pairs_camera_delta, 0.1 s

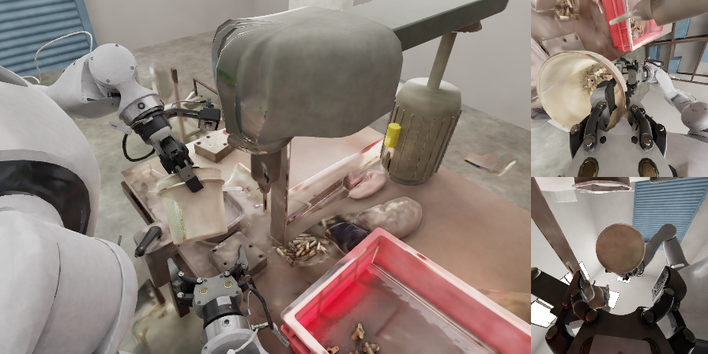R -107 138 640, -32 -58 75, -95 18 -26, 121. L -128 16 653, 58 81 2, 25 -16 -95, 10. Camera 687, 0 -77 -64

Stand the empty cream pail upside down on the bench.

R: position x=+0 y=+1 z=+0 rotation rx=+0.0 ry=+0.1 rz=+0.0 | L: position x=+0 y=+0 z=-2 rotation rx=+0.0 ry=+0.3 rz=-0.1 grip=-10
